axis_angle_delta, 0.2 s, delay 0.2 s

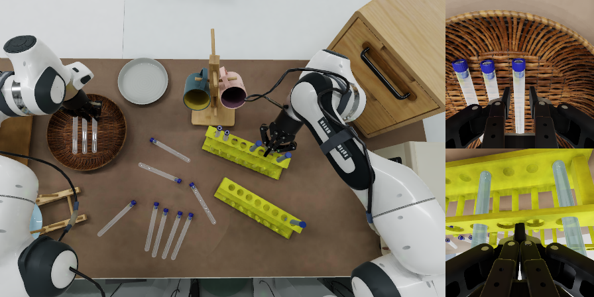R 578 -127 104, -57 37 -73, -54 -84 0, 0. L 717 474 35, -22 -1 -97, 5 -100 0, 27. Camera 464 36 897, 16 -3 -99, -1 -100 2

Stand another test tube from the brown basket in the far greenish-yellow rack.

right position: 0.1 -0.1 -1.3; rotation: -0.54 -0.29 -0.79 1.0; gripper: 0.0
left position: 0.2 0.0 -1.7; gripper: 2.7
